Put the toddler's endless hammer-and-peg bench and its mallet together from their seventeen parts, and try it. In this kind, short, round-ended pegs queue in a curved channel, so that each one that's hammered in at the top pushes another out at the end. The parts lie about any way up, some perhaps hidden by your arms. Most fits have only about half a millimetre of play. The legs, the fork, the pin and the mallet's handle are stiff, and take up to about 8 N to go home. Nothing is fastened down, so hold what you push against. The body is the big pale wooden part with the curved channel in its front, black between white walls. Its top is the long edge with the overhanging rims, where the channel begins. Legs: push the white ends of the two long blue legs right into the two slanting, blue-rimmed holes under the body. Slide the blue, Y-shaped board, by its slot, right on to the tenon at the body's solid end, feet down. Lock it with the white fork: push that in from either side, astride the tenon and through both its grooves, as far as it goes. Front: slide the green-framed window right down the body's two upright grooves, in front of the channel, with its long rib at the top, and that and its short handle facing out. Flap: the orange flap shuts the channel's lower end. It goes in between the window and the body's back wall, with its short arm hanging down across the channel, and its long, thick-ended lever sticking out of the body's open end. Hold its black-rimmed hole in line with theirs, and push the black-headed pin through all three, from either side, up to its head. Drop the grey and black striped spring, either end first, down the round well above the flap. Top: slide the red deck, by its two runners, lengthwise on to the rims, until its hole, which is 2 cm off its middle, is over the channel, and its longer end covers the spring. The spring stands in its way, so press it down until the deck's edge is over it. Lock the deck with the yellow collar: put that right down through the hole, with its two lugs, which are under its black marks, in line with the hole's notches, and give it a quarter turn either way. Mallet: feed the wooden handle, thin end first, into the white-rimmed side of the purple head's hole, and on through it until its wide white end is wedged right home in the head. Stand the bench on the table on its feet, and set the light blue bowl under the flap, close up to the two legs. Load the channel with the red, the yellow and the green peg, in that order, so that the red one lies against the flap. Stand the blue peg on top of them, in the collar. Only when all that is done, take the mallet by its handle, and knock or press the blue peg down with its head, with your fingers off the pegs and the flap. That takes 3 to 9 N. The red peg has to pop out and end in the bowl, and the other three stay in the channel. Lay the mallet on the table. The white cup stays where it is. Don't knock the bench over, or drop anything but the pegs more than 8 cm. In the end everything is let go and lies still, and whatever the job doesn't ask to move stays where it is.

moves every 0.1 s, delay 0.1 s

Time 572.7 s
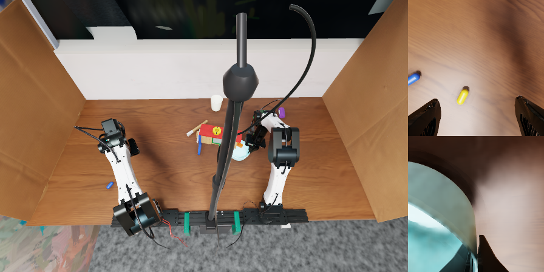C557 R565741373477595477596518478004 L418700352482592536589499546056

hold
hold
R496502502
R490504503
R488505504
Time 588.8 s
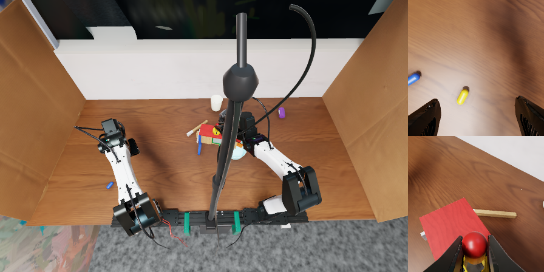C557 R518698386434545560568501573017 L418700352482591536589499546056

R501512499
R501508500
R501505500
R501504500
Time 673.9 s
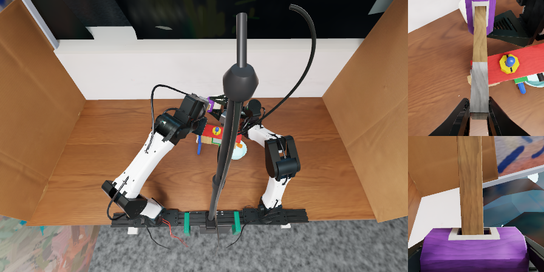C557 R507667395403485518518403519064 L498662369525569568590508458012

R495502496 L508510513497497499500
R495502496 L508510513497497499500
R495502496 L508510513497497499500
R495502495501497499490 L507510511497497499500
R495502494501497499490 L505507508498498498500
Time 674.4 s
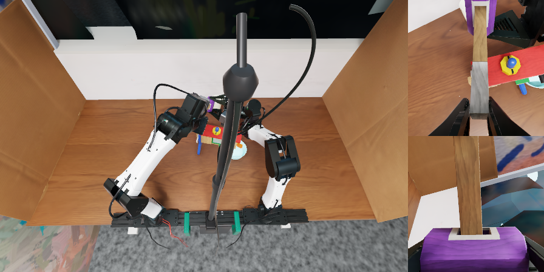C557 R507667395403485519518404519064 L499664371523570567591509459013

R496502495501497499490 L503502504499499498500
R496501495501497499490 L502499501
R497501496 L502499500
R498501497 L502499500
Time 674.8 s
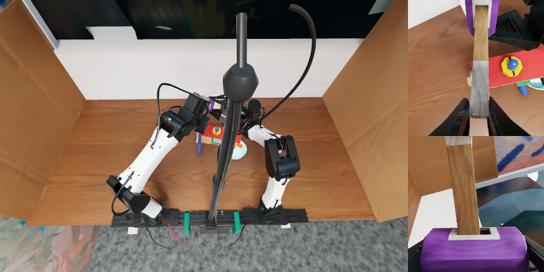C557 R507667395403485518518403519064 L499665372523571567592508461013

R499501498 L502499500
L501498500
L501498500
L501498500
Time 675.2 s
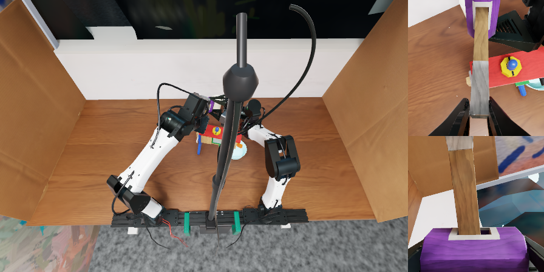C557 R507667395403486517518403519064 L500665372523571567592507461013

L501498500
L501498500
L501498500
L501498500
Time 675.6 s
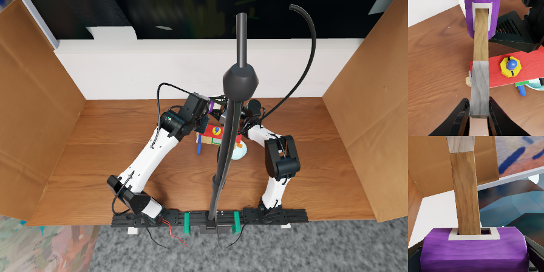C557 R507667394402486517517403518064 L500665372523571567592507461013

L501498499
L505497503500505500500
L510495506499510501500
L509496509499508501500
R499500498 L507498510500506500500
R499500498 L504500509501503500500
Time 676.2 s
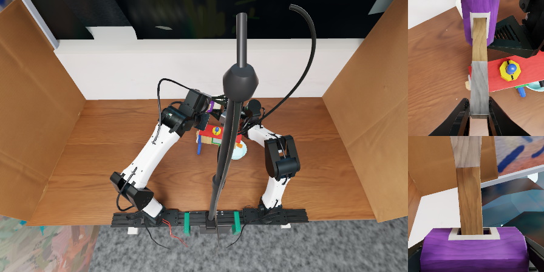C557 R507667395403485518518403518064 L501665375526572565590507457012

R499499498 L504500511
R499498497 L507501512
R499499496 L509502513
R499498496 L510502511
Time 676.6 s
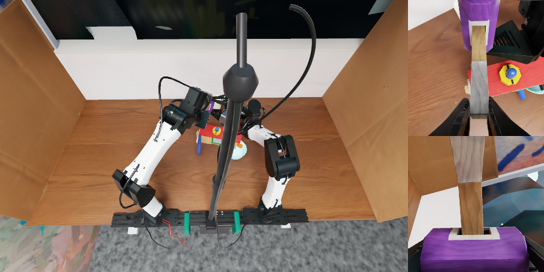C557 R507668395402486517517403519064 L503666378527572564590506456012

R500497499 L509501509
R500497499 L507501511
R500497500 L505501512
R500497500 L504500511
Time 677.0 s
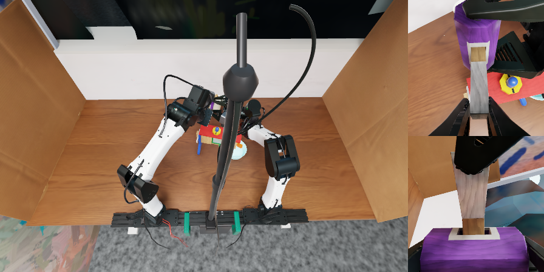C557 R507668394402486516517403519064 L504667381526572565590506457012

R500497501 L503500512
R500497500 L505501512
R500497500 L507502512
R500498497 L507503513
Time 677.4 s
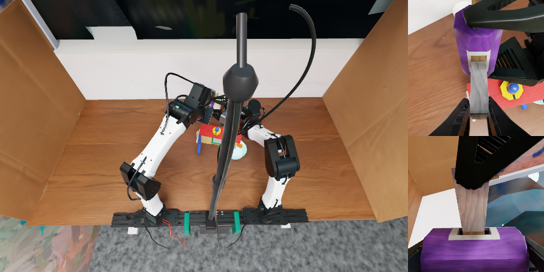C557 R507668396403485519518404519064 L505667384527572565590506456012

R499498496 L507503514
R497499494501497499490 L505503512
R495499492502496499490 L504504510
R494499490502495499490 L503504508
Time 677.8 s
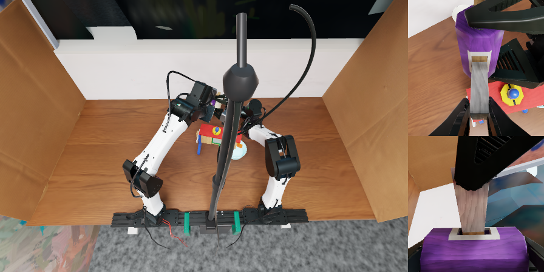C557 R509668397404485522519404519064 L506667386527571565589507455012

R493499490502495499490 L502503508
R494499490502495499490 L502504508
R493499490502495499490 L502504507
R493499489502495499490 L502504507
R493499489502495499490 L502504507
R494499490502495499490 L502504507
R494499490502495499490 L502503506
R500499498
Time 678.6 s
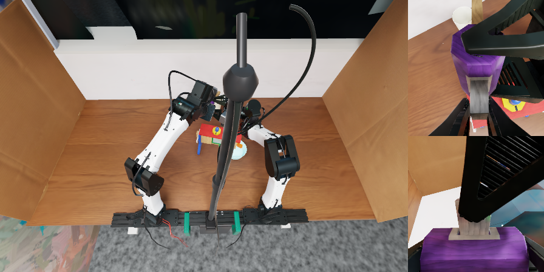C557 R506668394402486517517403518064 L507668388527571565589507456012

R502498501 L499498498
R502499501 L499498497
R502499501 L499498497
R502499501 L499498498
R502499501 L499498498
R502499501 L499498498
L499499498
L499499498
L499499498
R501500501 L499499498500500500514
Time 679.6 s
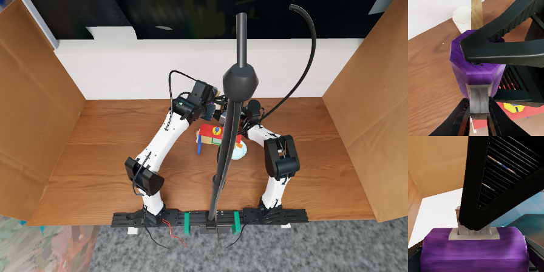C557 R507668394402486516517403518064 L507668388527571565589507456012

R500500500 L499499498500500500514
R500500502 L501492489499502498508
R500500503 L505485478497505497500
R500499504 L502484476492506490500
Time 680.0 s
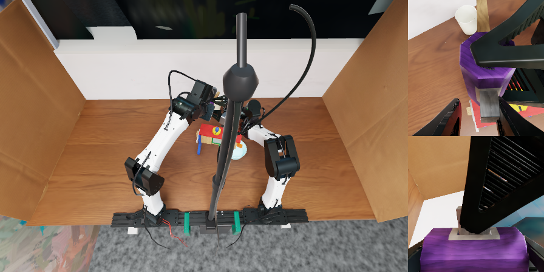C557 R506668392402487512515403518064 L506668387525573564590507456025

R502499508499504501490 L501484478488507484500
R503499510498505502490 L497491485482507477500
R502499510498505502490 L494496490478506473500
R504499510498506502490 L490498499476502469500
